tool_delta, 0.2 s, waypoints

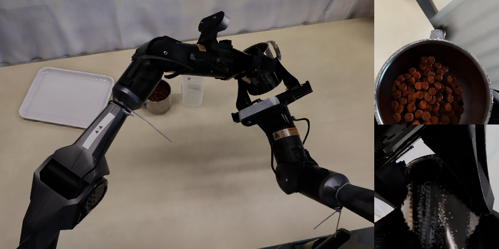R 151 519 389, -24 -13 96, 83 -54 13, 79. L 142 508 400, 87 43 24, 50 -71 -50, 79. Camera 819, 0 89 46, 100 0 0

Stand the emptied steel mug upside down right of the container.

R500500500500500500481 L500500500500500500481
